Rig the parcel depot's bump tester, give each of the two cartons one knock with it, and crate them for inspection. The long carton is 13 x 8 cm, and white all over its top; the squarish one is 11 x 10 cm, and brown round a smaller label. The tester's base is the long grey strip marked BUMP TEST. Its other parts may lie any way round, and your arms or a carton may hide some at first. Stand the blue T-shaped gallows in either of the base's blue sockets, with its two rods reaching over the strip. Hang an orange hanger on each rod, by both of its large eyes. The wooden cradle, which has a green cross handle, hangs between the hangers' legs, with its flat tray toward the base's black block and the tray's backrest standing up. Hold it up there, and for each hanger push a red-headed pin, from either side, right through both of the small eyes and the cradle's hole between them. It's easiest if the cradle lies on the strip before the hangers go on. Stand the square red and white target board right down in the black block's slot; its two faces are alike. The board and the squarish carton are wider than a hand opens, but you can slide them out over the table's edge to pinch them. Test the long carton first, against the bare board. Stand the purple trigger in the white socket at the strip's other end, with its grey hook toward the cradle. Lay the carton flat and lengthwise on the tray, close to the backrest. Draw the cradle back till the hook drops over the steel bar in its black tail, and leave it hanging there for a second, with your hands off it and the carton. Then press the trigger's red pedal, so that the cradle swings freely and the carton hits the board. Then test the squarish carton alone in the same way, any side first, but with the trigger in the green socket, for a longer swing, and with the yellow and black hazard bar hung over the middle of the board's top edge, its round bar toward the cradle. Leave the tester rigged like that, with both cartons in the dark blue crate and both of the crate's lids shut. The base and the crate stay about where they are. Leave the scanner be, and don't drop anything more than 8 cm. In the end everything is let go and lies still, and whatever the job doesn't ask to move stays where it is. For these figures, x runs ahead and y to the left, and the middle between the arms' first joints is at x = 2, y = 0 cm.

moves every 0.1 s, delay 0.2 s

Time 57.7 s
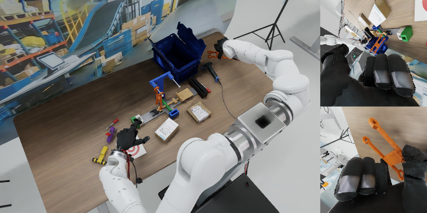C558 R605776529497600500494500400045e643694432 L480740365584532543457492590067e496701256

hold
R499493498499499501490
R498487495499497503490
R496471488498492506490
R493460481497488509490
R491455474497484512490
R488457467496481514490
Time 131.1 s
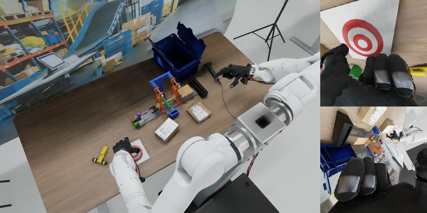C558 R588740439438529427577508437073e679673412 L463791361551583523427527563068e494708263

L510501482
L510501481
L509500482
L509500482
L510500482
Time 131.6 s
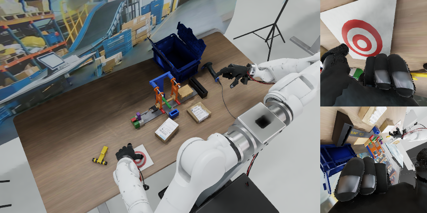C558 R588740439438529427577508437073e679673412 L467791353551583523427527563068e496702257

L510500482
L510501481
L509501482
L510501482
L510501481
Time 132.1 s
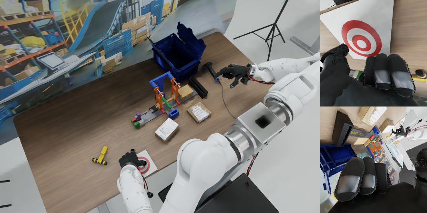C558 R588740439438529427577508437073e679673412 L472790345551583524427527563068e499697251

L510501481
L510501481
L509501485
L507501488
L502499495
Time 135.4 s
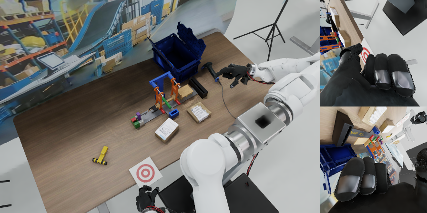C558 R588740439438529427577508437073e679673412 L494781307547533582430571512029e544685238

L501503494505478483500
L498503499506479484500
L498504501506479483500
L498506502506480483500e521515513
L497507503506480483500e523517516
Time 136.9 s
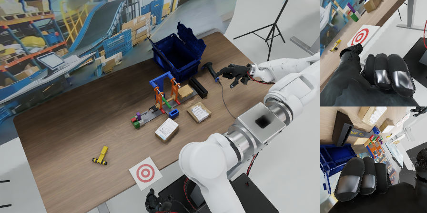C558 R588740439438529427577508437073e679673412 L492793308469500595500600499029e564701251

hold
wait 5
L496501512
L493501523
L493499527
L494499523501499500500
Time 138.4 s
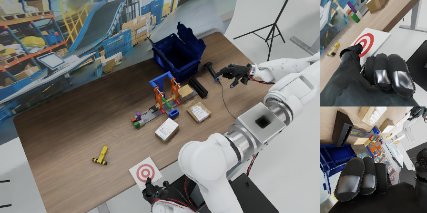C558 R588740439438529427577508437073e679673412 L488794322468500595500600500029e563707255

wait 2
L500486499
L500472500
L498465499
L500465498
L500479498
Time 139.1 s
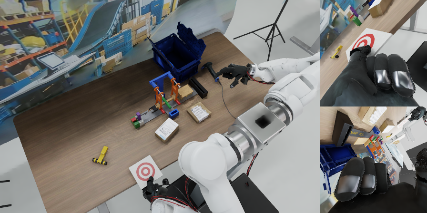C558 R588740439438529427577508437073e679673412 L488787323469500595501600500003e564704254

L499493498
L499499498
hold
hold
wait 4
L501494503501501502500
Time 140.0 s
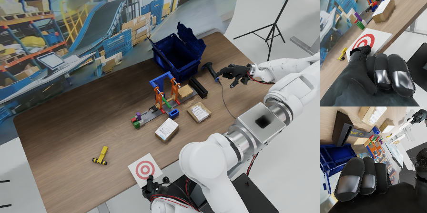C558 R588740439438529427577508437073e679673412 L488780322469500595500600500003e567700253

L501489506501503504500
L503475513502507509500
L505464519503510513500
L507452526504513517500
L508445530504515519500
L510447531505516520500e505490498
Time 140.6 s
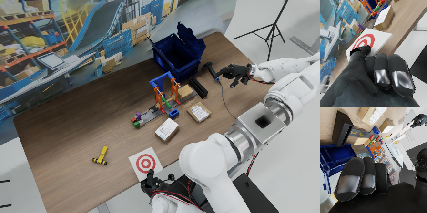C558 R588740439438529427577508437073e679673412 L488768328479493598484599504003e568696251

L512453530505516521500e505495501
L515463527505515521500
L520471527505515521500
L525482526505516521500
L527487526505517521500
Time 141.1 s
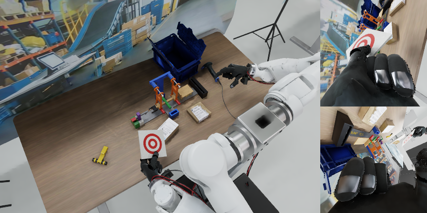C558 R588740439438529427577508437073e679673412 L494744343512483598451585520003e569693250

L528493526505517521500e497514505
L529497525505516521500e498517507
L529498525506515520500
L530498525505516521500
L529498525505516521500
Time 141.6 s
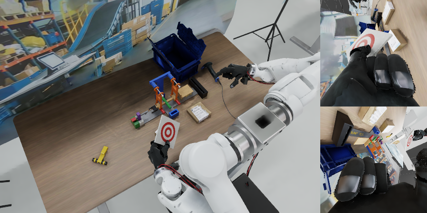C558 R588740439438529427577508437073e679673412 L507739354544488589432561542003e567696250

L529497524506516521500
L529498525506516521500
L528498526505516521500
L526497528505516521500
L525496529506517521500
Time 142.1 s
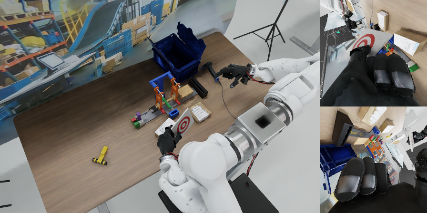C558 R588740439438529427577508437073e679673412 L524739368572507569432525569003e561706254

L523496532506517521500
L522497534506516522500
L520497536506516522500
L518497538506517521500
L515497540506517521500
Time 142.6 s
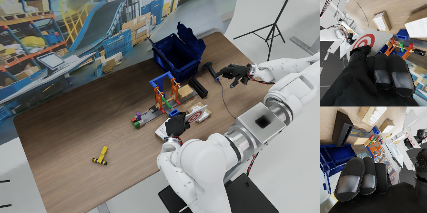C558 R588740439438529427577508437073e679673412 L535739381581531550448497586003e554718261

L514498542506517522500
L513498544506517523500e456524548
L513498544506517522500e454519552
L513499543505517523500
L513499543505517523500
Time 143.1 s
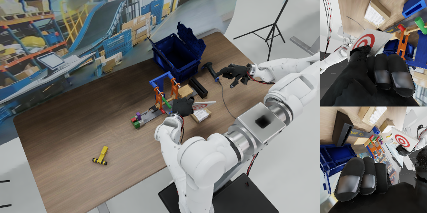C558 R588740439438529427577508437073e679673412 L543739401575559530481475595003e536733281

L513497544506517522500
L513498545505517522500e458492561
L512499544505517523500e456484561
L510502543505517524500
L511503544505516523500
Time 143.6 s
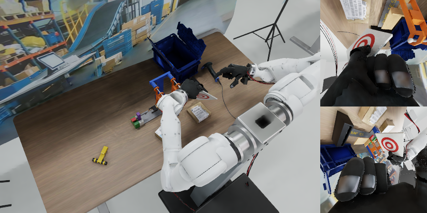C558 R588740439438529427577508437073e679673412 L551740424550585516527468591003e516734313

L513502545505516522500e477466561
L513505544505517522500e477459560
L508509544505516525500
L510509542504515523500
L511508541504515521500e504447553
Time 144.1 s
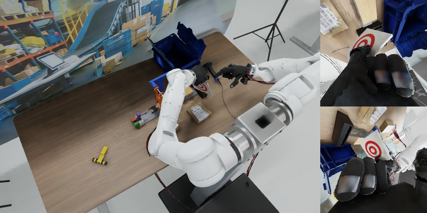C558 R588740439438529427577508437073e679673412 L557743446516598514563479575003e506719342

L507509535503513518500e505449544
L500509530503510518500
L499512520502506512500
L500515512501503507500
L497517505500501503500
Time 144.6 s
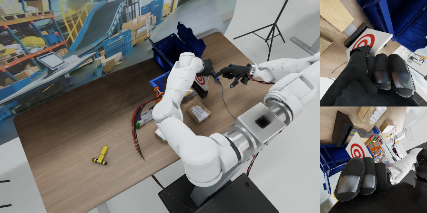C558 R588740439438529427577508437073e679673412 L562748463489597520582498557003e509699364

L498515502e500493503
L497509501e497494502
L495504501
L497499501
L497499501
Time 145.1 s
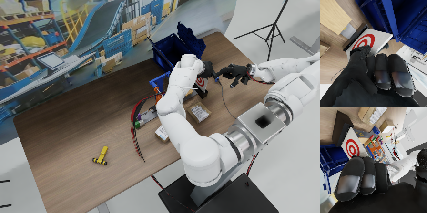C558 R588740439438529427577508437073e679673412 L563754465486597520584500555003e513695367

L497500501
L497500501
L497500501
L497500501
L498500501
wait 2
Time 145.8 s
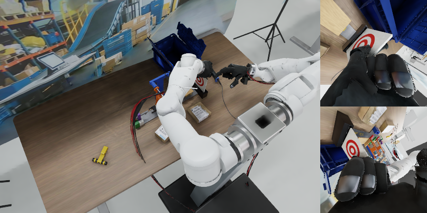C558 R588740439438529427577508437073e679673412 L562754465486597521583501555003e513695367

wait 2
L501502500499499501500
L502504500498498501500
L503505499
L503506499
L502508499
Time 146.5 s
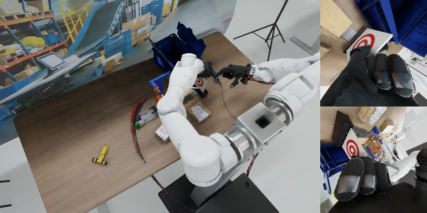C558 R588740439438529427577508437073e679673412 L561755465484597519582502557003e513695367

L502508498
L501510498e500496502
L500511498e501495503
L500500500500500500500
L500500500500500500500
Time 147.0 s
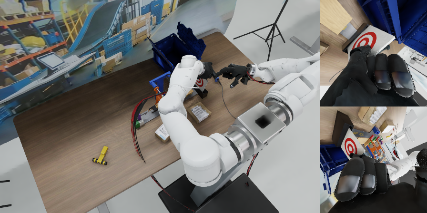C558 R588740439438529427577508437073e679673412 L563758465486597519582501557003e514695368

hold
hold
hold
L500504500
L500507500
L500507499
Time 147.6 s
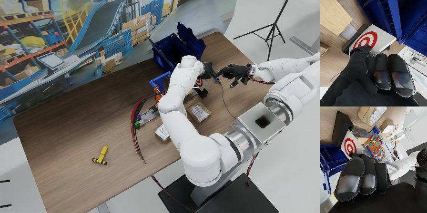C558 R588740439438529427577508437073e679673412 L563758465486597519583501556003e514694368

L498509497499499502500
L498511494499499504500
L500500500500500500500
L500500500500500500500
hold
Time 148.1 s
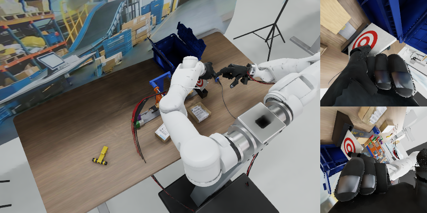C558 R588740439438529427577508437073e679673412 L564759466485597521583501556003e515694368

hold
hold
L500496499
L500491499
L500487500
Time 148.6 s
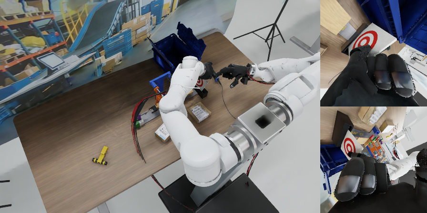C558 R588740439438529427577508437073e679673412 L564759466484597520583502556003e515694368

L500485501
L500490501
L500495501
L500498501
L500498501
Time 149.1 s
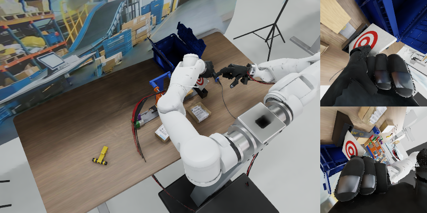C558 R588740439438529427577508437073e679673412 L564755465484597520583502556003e513694368

L500497501
L500498500
hold
hold
hold
L499500500495500495500
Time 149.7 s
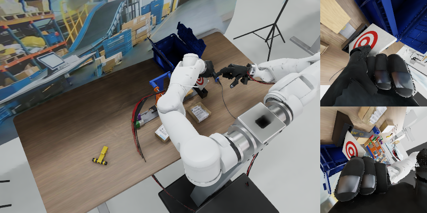C558 R588740439438529427577508437073e679673412 L564754465484597520583502556003e514693368

L498501499490499491500
L496501501488498490500
L497501501488499490500
L497504502493499495500
L496507502
L499508500e508500501
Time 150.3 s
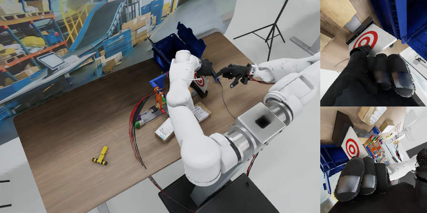C558 R588740439438529427577508437073e679673412 L563755465501600503582498557003e523689372

L500507500
L501507499
L501508499e509502500
L501509499
L501508500
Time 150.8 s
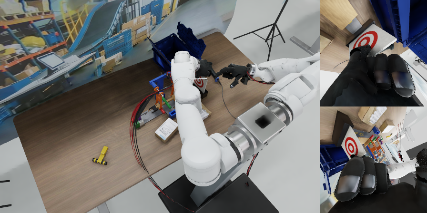C558 R588740439438529427577508437073e679673412 L562757465500600503582498558003e530687373

L501508500
L502509500
L502509498501500500500
L501506498
L501503498
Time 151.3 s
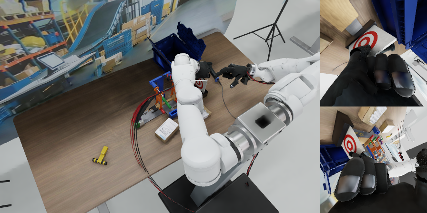C558 R588740439438529427577508437073e679673412 L562761465500600504581498558003e532688373

L500502499
hold
hold
hold
hold
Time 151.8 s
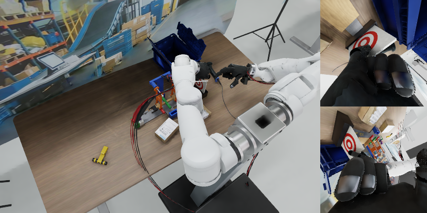C558 R588740439438529427577508437073e679673412 L563762465500600504581498558003e532689373

L501504499
L501506499
L500507500
L500508500
L501505500
L501504499
L500503499
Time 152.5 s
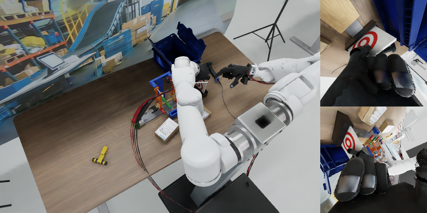C558 R588740439438529427577508437073e679673412 L562764465500600506581497559003e532690372

L500503499
L500503499
L500503499
L500503499
L500503499
L501503498499500500528
L501503498499500500528
L500503498499500500515
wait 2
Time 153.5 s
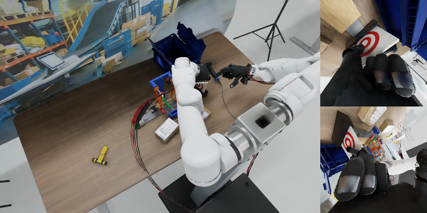C558 R588740439438529427577508437073e679673412 L563765464500600505581497559023e533691372

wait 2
L500497500
L501495500
L502481499
L503469498
L501463498503499500500e437505489
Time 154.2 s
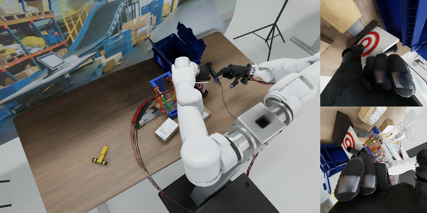C558 R588740439438529427577508437073e679673412 L563764464500600503581498558024e531690372

L501458494e450500489
L502473497
L501490500
hold
hold
